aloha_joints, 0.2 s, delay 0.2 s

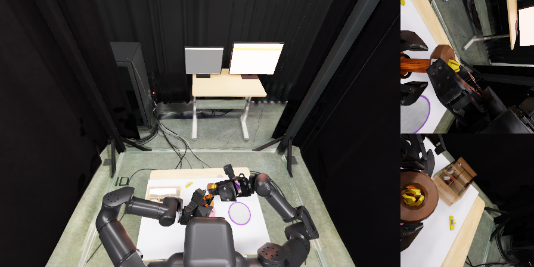R joints -38 -51 32 -116 -107 64 -14, 422 -69 237, 27 75 -61, 68 -60 -42, 78. L joints -90 43 -118 -137 91 -4 52, 389 -46 219, 68 -59 -43, -65 -76 0, 48. Camera -42 38 1211, 68 -4 -73, -3 -100 2
[-1.571, 0.751, -2.065, -2.398, 1.592, -0.063, 0.913, 0.46, -0.663, -0.898, 0.555, -2.022, -1.862, 1.114, -0.249, 0.74]

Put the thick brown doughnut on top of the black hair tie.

[-1.596, 0.816, -2.080, -2.480, 1.578, -0.046, 0.933, 0.59, -0.663, -0.898, 0.555, -2.022, -1.862, 1.114, -0.249, 0.64]
